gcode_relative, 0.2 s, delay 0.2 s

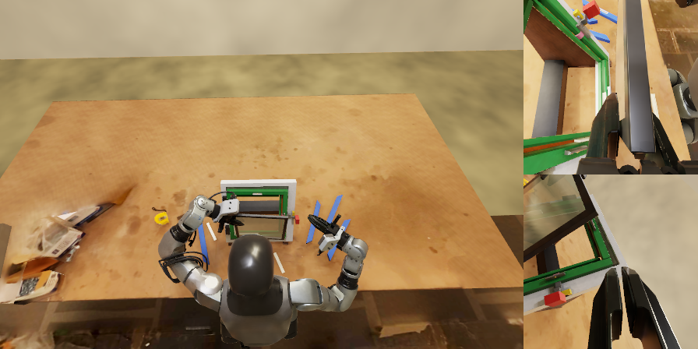R 233 -185 287, 62 79 1, 43 -35 84, 4. L 236 58 233, -9 -76 -64, -100 6 8, 8. Camera -81 -14 1034, 55 0 -84, 0 -100 0

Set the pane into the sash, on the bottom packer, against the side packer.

T1 G91 G1 X0.0 Y0.0 Z0.0 A0.0 B0.0 C0.0 S3.2
T2 G91 G1 X6.7 Y-1.5 Z-5.8 A-0.2 B-0.5 C0.0 S0.0
